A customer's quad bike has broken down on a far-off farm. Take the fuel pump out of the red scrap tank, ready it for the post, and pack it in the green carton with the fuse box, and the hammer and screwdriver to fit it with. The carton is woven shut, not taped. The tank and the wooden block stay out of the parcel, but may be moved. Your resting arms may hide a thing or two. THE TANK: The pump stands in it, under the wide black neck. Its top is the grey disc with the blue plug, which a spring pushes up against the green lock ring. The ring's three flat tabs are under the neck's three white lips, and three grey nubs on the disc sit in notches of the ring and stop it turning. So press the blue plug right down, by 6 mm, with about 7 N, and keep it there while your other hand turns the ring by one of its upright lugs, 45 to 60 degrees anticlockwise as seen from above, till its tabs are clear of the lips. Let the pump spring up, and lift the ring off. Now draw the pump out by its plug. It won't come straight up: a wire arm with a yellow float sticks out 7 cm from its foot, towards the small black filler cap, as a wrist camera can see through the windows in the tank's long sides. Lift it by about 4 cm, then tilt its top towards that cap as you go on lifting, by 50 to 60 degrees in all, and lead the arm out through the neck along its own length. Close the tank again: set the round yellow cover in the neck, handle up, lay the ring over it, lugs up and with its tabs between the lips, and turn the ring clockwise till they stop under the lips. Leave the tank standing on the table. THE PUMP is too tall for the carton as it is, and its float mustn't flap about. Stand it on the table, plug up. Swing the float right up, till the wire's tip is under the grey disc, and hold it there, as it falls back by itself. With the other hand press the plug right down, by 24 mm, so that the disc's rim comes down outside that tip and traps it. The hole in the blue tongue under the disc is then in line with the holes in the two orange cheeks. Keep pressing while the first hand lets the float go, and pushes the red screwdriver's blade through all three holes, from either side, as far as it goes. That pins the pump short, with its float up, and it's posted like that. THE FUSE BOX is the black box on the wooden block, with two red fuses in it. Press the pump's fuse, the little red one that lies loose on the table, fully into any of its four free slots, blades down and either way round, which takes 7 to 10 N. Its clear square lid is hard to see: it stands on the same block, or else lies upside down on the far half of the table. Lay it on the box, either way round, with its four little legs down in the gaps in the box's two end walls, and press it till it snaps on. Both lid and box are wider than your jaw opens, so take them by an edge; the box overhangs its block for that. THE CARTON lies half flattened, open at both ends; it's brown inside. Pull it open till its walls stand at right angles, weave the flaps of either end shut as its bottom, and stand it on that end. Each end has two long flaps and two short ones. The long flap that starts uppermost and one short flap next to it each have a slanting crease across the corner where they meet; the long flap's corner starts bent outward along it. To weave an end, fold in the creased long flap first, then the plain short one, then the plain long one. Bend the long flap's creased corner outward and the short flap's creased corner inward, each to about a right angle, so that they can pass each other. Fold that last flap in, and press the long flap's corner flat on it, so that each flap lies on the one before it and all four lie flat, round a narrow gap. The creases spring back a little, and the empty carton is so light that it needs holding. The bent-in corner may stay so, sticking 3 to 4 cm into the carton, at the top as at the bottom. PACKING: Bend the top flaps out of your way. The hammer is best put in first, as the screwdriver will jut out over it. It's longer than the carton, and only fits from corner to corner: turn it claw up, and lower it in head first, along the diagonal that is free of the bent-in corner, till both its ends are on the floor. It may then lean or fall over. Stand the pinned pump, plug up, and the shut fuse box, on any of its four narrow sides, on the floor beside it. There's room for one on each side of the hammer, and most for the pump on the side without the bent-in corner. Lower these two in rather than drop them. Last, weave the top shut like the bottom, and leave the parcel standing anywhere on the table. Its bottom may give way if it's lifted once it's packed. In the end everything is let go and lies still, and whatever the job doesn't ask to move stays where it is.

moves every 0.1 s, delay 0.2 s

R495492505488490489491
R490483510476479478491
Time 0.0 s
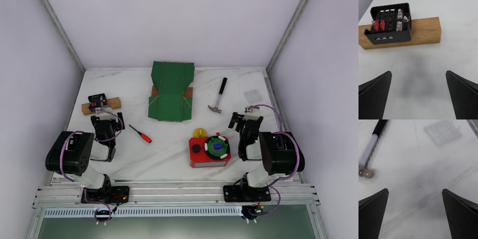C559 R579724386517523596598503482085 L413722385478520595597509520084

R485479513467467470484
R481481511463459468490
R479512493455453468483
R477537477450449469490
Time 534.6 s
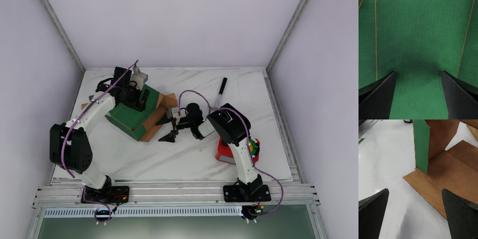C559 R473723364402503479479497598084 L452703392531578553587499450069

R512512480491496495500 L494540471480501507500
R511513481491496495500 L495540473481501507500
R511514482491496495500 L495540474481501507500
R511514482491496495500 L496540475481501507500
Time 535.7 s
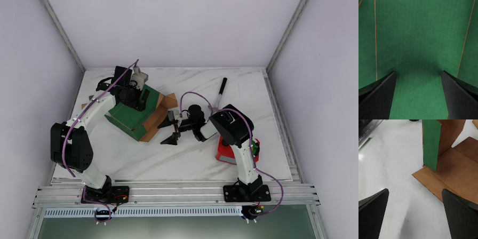C559 R476724361403505478478501598084 L452703392531579552587499450069

R502499495498498500500 L499540476482501506500
R502499495 L498540476482501506500
R502500495 L498540476482501506500
R502499495 L498540476482501507500
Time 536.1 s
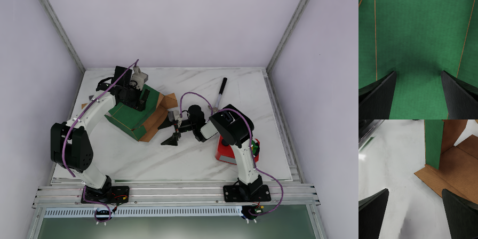C559 R476725360403506478478503597084 L452703392531579552587499450069

R501499496 L498540476482501507500
R501499496 L498540476482501507500
R501499496 L498540476482501506500
R501499496 L498540476482501506500
R501499496 L499540476482501506500
R501499496 L498540476482501507500
R501499497 L498540477482501507500
R501499498 L498540477482501507500
R501498499 L498540476482501506500
R500498499 L498540476482501506500
L498540476482501506500
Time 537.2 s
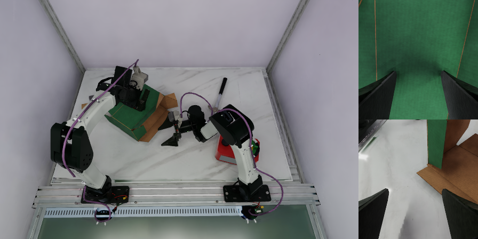C559 R477725359403506477477504597084 L452703392531579552587499450069

L498540476482501507500
L498540476482501507500
L498540477482501507500
L499540478482501506500
L500540479482501506500
L501540480482501506500
L501540481482501507500
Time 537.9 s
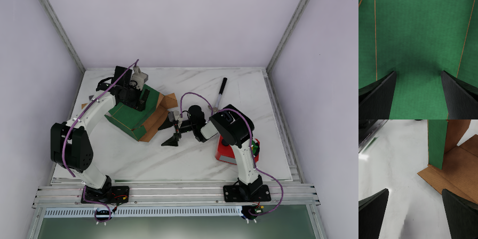C559 R477725359403505476476504597084 L452703392531580552587499450069

L502540482482501506500
L502540482482501506500
R494502503500501501500 L502540481483501506500
R487502507499503502500 L501540481483501506500
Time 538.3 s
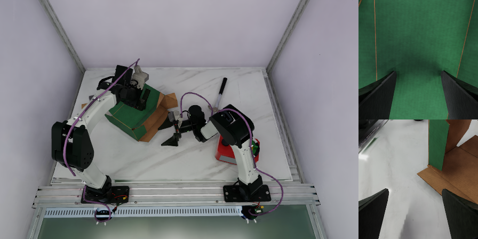C559 R477724359403505476476504597084 L453703393531580552586499450069

R481503511499505503500 L501540480483501506500
R476507514499507504500 L501540480483501506500
R473510516498508503500 L501540480482500506500
R474511515498508502500 L500541480482500506500
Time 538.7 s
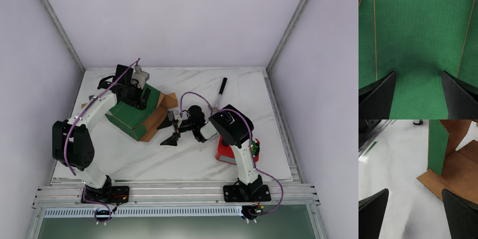C559 R475723359403503477477503597084 L453703393531580552586499449069

R480508514498507501500 L500541479482501506500
R482506512500506501500 L499541478483501506500
R483508510499505500500 L499541478482501506500
R483510509499505500500 L499541478482500506500
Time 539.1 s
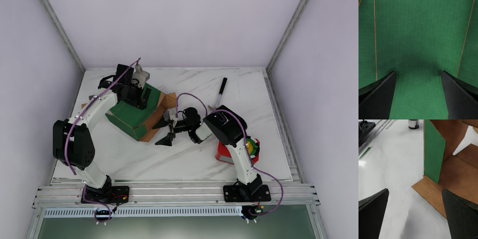C559 R469723360402500479479503598084 L453703394531580552586499449069

R485512508499504499500 L499541477482500506500
R486512508499504499500 L499541478482500507500
R486512509499504499500 L499541478483501507500
R485512509499504499500 L499541478483501506500
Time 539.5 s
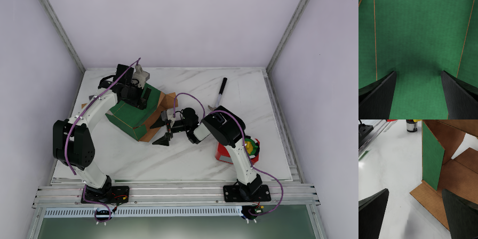C559 R466723360402499480480503598084 L453703394531580552586499449069

R485514508498504498500 L499541477482501506500
R488515507498504498500 L499541477482500506500
R490515508498504498500 L499541477482500506500
R492515509498504498500 L499541477482500506500
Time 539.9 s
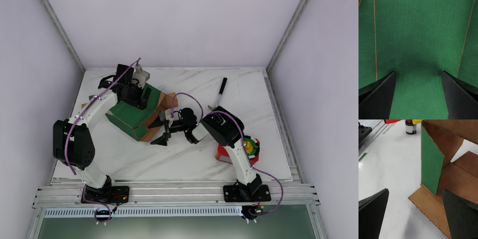C559 R464722360402499480480501598084 L453703394531580552586499449069

R493515509498503498500 L499541477483501506500
R493514509498503498500 L499541477482501506500
R493514509498503498500 L499541477482501506500
R494515508498503498500 L499541477482500506500
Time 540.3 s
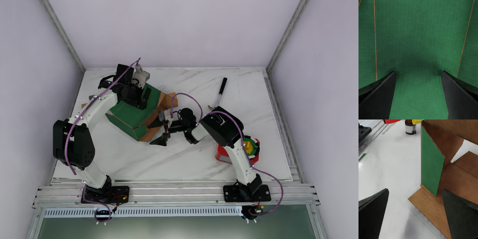C559 R464722360402499480480501598084 L453703394531580552586499449069

R494515508497503498500 L498541477483500507500
R494515508497503498500 L498541477482500507500
R494515508497503498500 L499541477482501506500
R494514508498504498500 L499541477482501506500
R494513508498504498500 L499541477482501506500
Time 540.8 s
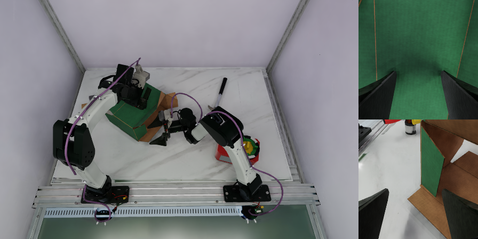C559 R464722360402499480480502598084 L453703394531580552586499449069

R495512507498503498500 L498541477482500507500
R495509505499502498500 L498541477482500507500
R495509505 L499541477483500506500
R495509505 L499541477483501506500
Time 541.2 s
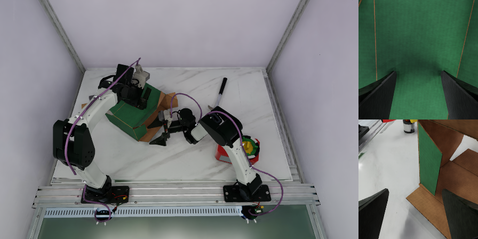C559 R463723360402499481481503598084 L453703394531580552586499449069

R496509505 L499541477482501506500
R496508505 L499541477482501506500
R496508504 L499541477482500506500
R496508504 L499541477483500506500
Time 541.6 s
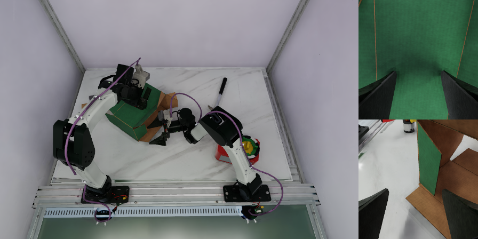C559 R463724361402499482481503598084 L453703394531580552586499449069

R496508504 L498541477483500507500
R496508504 L499541477482501506500
R496508504 L499541477482501506500
R496508504 L499541477482501506500
R497507503 L498541477482500507500
R499505502 L498541477482500507500
R499501502 L499541477482500506500
L499541477482501506500
